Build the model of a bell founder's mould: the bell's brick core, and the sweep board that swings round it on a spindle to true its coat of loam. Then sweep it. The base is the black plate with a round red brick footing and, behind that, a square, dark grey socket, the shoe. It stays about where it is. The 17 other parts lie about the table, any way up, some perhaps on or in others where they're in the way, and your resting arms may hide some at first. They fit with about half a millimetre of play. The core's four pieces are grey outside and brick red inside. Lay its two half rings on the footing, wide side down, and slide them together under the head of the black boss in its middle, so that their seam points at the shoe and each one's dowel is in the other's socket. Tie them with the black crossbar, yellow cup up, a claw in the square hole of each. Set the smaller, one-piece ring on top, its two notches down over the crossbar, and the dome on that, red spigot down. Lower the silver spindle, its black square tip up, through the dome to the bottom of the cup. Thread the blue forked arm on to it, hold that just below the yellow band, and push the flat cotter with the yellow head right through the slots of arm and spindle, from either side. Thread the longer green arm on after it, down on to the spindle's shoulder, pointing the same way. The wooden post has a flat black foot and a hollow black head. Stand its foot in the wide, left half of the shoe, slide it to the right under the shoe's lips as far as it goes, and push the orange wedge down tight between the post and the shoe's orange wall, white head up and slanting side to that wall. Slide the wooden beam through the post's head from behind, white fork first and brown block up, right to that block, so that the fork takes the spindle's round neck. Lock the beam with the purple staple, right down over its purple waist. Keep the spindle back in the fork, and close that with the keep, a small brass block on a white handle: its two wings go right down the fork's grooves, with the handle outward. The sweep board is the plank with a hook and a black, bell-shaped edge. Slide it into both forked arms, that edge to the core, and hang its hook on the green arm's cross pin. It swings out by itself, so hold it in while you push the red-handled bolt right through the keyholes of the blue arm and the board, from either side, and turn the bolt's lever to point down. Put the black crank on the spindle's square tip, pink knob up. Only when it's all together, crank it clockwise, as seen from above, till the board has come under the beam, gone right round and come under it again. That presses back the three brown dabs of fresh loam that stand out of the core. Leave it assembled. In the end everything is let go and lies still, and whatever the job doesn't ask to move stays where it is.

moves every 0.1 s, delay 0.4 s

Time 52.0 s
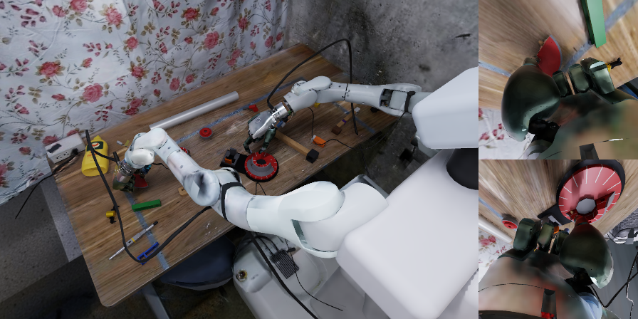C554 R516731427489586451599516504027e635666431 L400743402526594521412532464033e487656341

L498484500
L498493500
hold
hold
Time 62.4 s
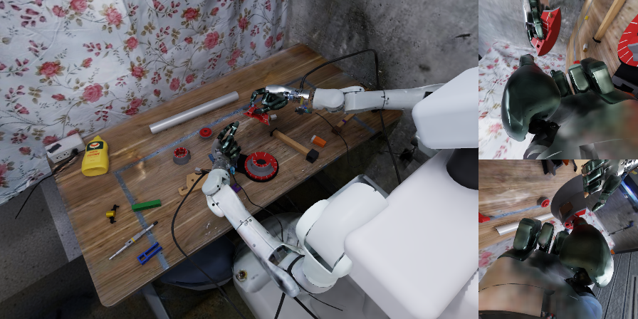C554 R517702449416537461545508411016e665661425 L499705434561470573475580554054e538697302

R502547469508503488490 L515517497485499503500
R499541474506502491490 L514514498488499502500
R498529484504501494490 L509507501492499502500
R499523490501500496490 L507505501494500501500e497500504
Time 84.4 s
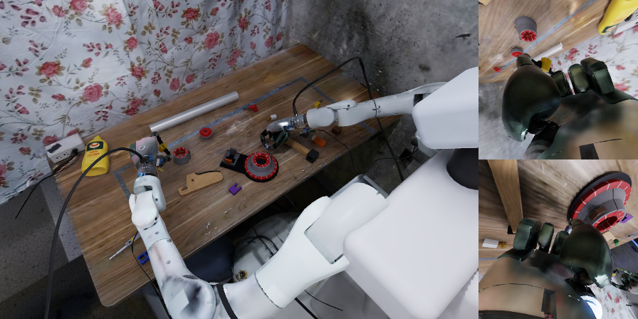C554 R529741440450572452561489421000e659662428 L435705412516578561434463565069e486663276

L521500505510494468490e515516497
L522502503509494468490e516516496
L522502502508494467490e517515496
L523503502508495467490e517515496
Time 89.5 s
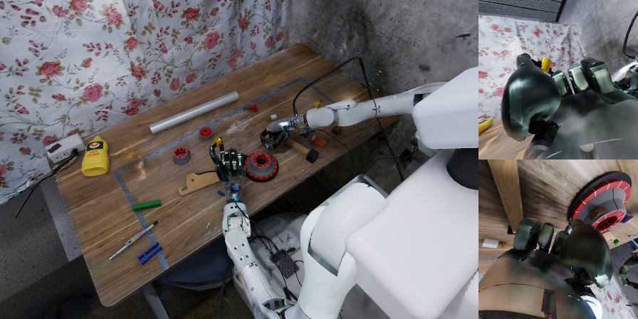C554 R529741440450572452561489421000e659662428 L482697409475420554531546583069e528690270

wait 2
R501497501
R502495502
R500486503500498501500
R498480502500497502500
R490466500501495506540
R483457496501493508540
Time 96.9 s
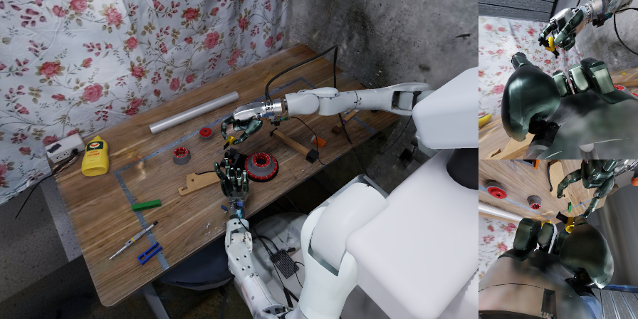C554 R495694411448556436585528455022e643664432 L488710401487420558532552579087e525688268

R521509504504499494490 L505493517494513521500
R521510504504499494490 L506492518494514520500
R522513505504499493490 L506491519495514520500
R522515506505499493490 L505491519495513521500
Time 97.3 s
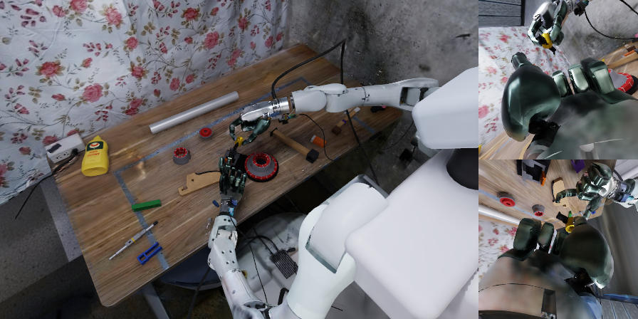C554 R503697412453563438587523458022e649660433 L492710406520427565529568568087e513684270

R523518506506499492490 L505490520495513521500
R525520506505498492490 L506489520495514521500
R529529508507498489490 L506489521495514521500
R532538511509498487490 L505488521494514521500
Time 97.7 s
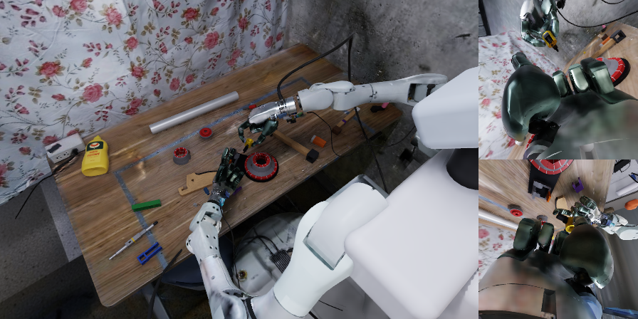C554 R511702415460571442590518460022e654657433 L495710412551443564520580556087e501678276

R522542509507498488490 L505487522495513521500
R512542509506499490490 L505486522495513522500
R502531507503499494490 L506487520496512519500
R496520504501500497490 L505487519497511516500
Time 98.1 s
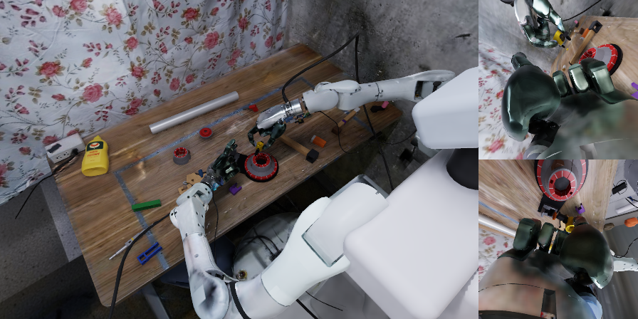C554 R522714418473582449593508464022e656655433 L499709418576467556505589545087e491672284

R494511504 L504489515497509512500
R495507502 L504490513498507510500
R497505503 L502492509499504507500
R497502502 L502494506500503504500
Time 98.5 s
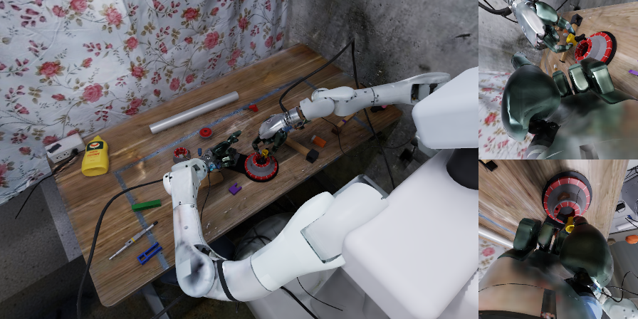C554 R524726421481587454594502465022e654657433 L501706425590495543487592538087e483666295

R499501501 L501497503
L500498502
L500499501
hold
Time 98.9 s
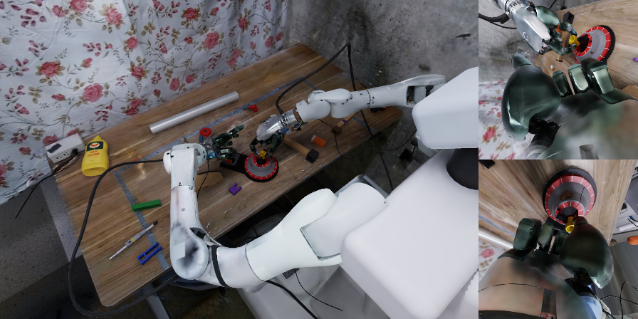C554 R523728421481587454594502465022e652658433 L502705428593503538482591537087e480663300

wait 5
R499500500500500499490
R499500500500499498490
R499503501
R500506501
R500506499
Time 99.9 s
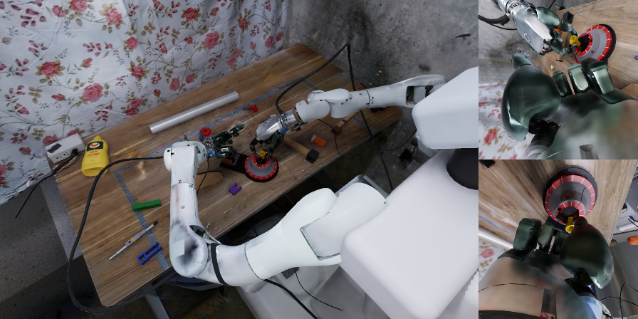C554 R522728421482587454594501465022e652659433 L502704428593503537482591538087e480663301

R500505498
R500505498
R501506499
R501506499
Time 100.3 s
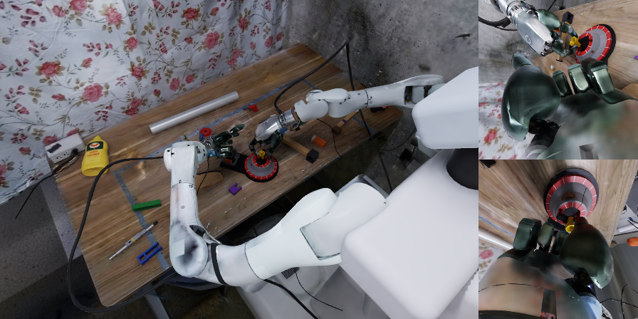C554 R522729422483587454594500466022e651659433 L502704428593503537482591538087e480663301

R500504499
R500502499
hold
hold
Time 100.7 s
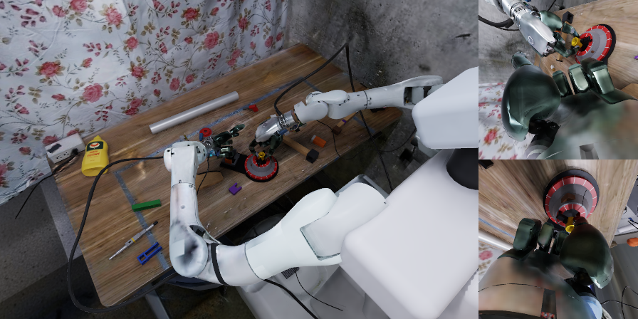C554 R522731422483587454594500466022e651660433 L502704428593503537482591538087e480663301

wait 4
R500502499
R500504499
R500505500
R500505500
R500504500
R500502499
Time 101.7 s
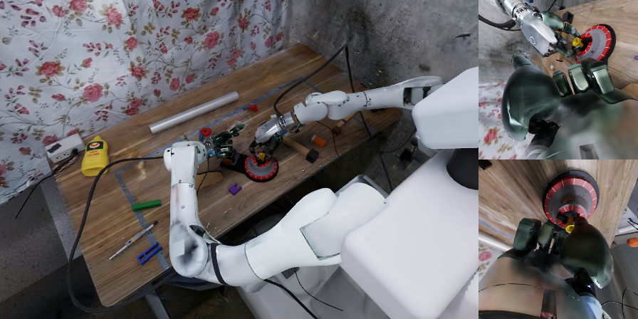C554 R522732422483587454594500466022e650660432 L502704428593503537482591538087e480663301

hold
hold
hold
hold
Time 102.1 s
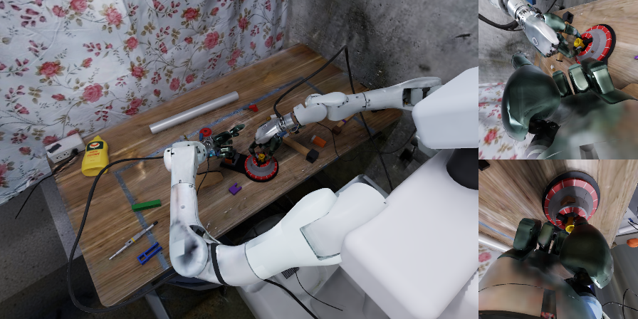C554 R522733422483587454594500466022e650660432 L502704428593503537482591538087e480663301

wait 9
R500502500500500500517
R500502500500500500517
R500502500500500499514
hold
hold
hold
hold
R502492504
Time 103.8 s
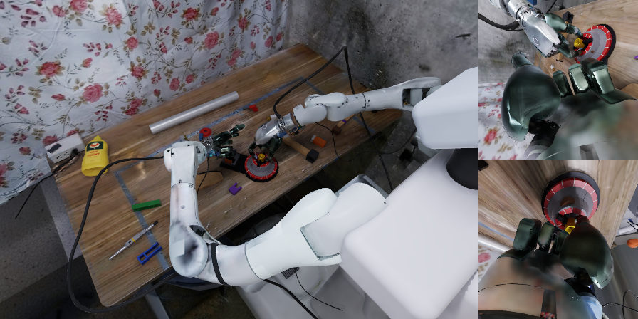C554 R522734421484587454594499466033e650661432 L502704428593503537482591538087e480663301

R503486507
R504475514
R504468516
R502477512 L491499498500500502500
R499490504 L481498496500500505500
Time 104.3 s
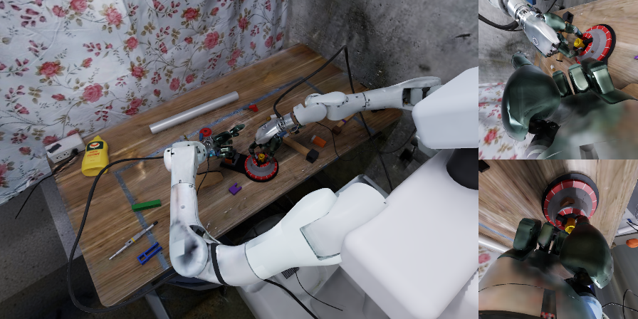C554 R523732423484587454594499466033e651659433 L502704428593503537482591538087e480663301

R500499498 L465501496499501513500
R501499498 L455504496499502521500
R501499498 L450506498499503526495
R500499498 L452507499499504527495
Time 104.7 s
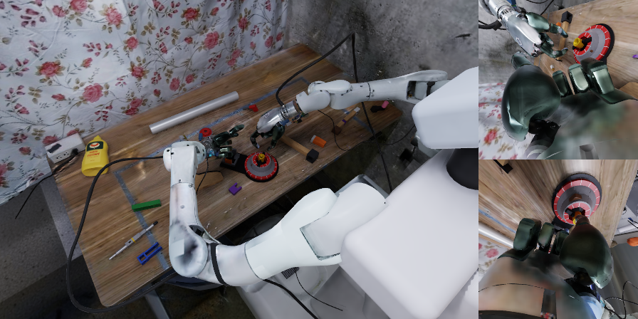C554 R524724427484587454594499465033e652656434 L499704427593506537479590537087e479661301

L455509500499504528500
L457511501499504528500
L459513501499504528500
L461515501498504528500
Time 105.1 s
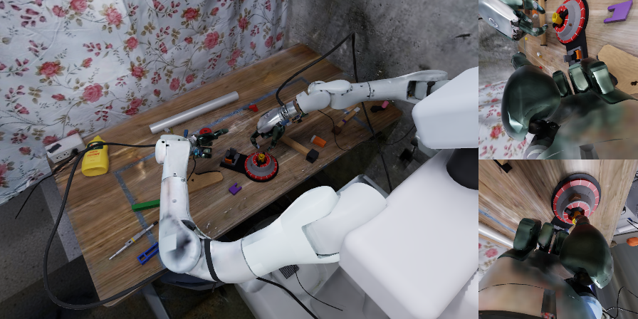C554 R524724427484587454594499466033e652655434 L477709426584543533447576537085e475654301

L462517501498504528500
L464519502498504527500
L465523502498504527500
L466526503498504527500
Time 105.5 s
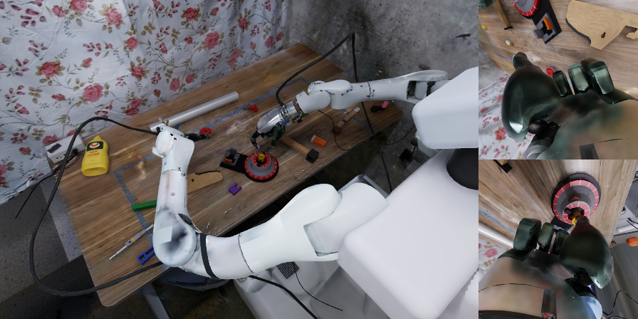C554 R524724427484587454594499466033e652655434 L461714426565571529424554538085e473650302

L473528503498503523500
L479530502498503519500
L489524502499502511500
L497521500499501505500
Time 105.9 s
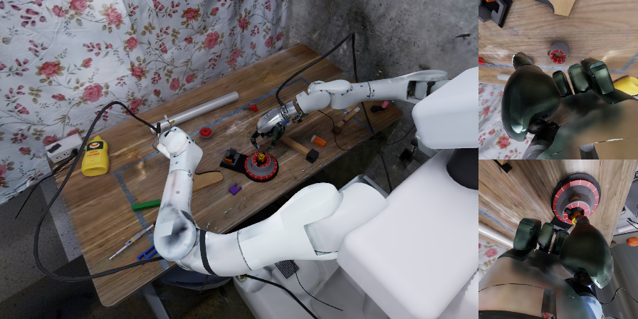C554 R524724427484587454594499466033e652655434 L442723427528593524410516541085e474652305

L500513500
L502509500
L501505499
L501504499
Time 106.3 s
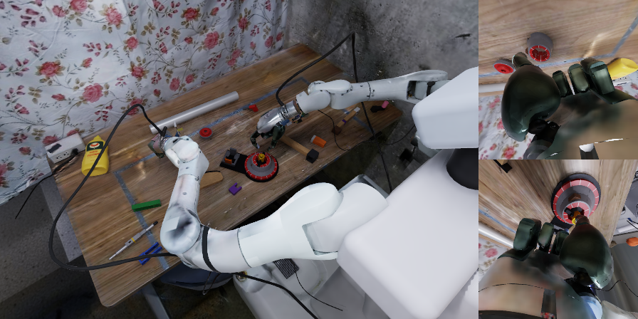C554 R524724427484587454594499466033e652655434 L437730429514596523410503543085e475654307

L501503498
L502503499
L502503499
L502502499
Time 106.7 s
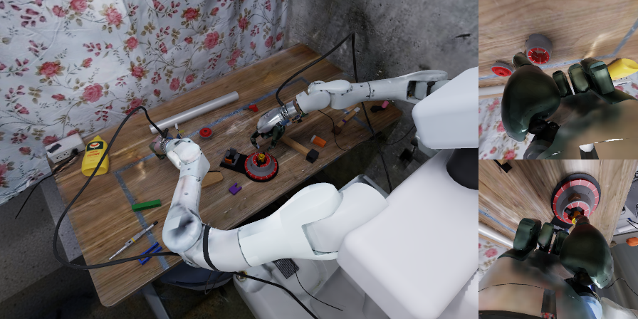C554 R524724427484587454594499466033e652655434 L437731429514596523410503543085e475655308

L501502499
hold
hold
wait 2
L501508501499499500500
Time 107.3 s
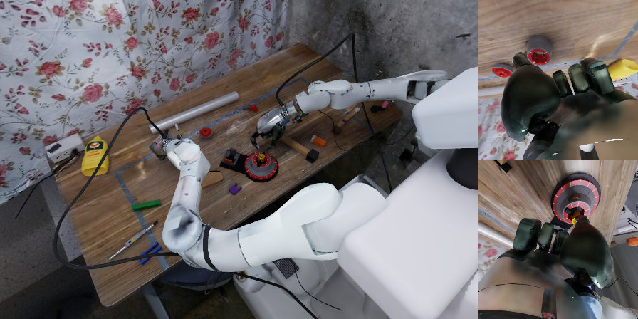C554 R524724427484587454594499466033e652655434 L437732429514596523410503543085e476656309

L503517503499498501500
L505524505
L506528506
L504524504
L503519503
L502512502
L502509502
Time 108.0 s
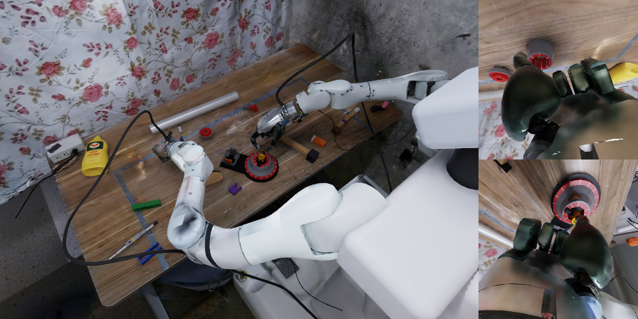C554 R524724427484587454594499466033e652655434 L438739430513597522409502542085e478659311

L501505502
L501502501
L500500500500500500460
L500500501500500500460
